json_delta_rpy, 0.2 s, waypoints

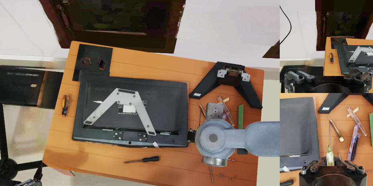R 316 -174 52, 17 -5 -98, -26 -97 0, 18. L 292 327 188, 78 -22 -59, -25 -97 4, 103. Camera 153 29 1135, 29 -3 -96, -12 -99 0

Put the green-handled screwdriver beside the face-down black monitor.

{"right": {"position": {"x": -0.2, "y": 1.4, "z": 2.3}, "rotation": {"roll": 0.1, "pitch": 0.0, "yaw": 0.1}, "grip": 0.11}}
